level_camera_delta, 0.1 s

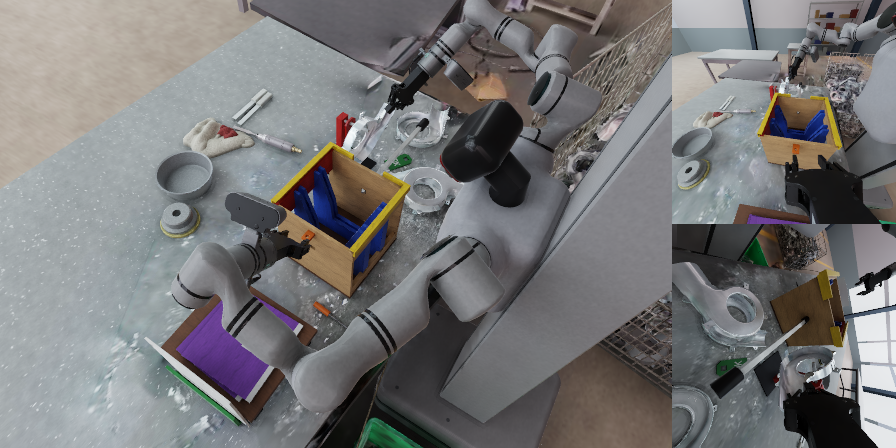R 149 872 968, -66 67 -35, -62 -74 -25, 3. L -85 788 489, 32 70 64, 90 0 -44, 44. Camera 1090, 0 83 56, 100 0 0

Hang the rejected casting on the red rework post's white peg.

R493511504495499504497 L500500500500500500501
